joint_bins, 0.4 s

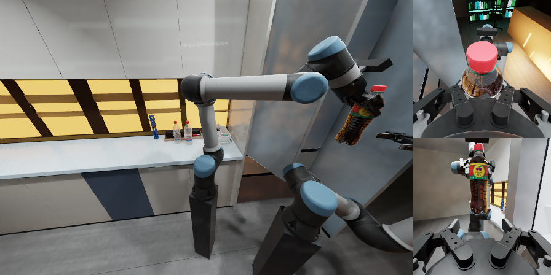R joints -258 31 -101 -110 87 0, 194 -467 422, -16 99 0, 99 16 0, 85. L joints -272 -100 95 -134 -77 -11, 165 -325 536, 19 -74 -65, -97 -25 0, 61. Camera -460 52 666, 81 32 -49, 37 -93 0

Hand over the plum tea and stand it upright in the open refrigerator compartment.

128 128 128 128 128 128 254 135 151 110 121 121 134 62
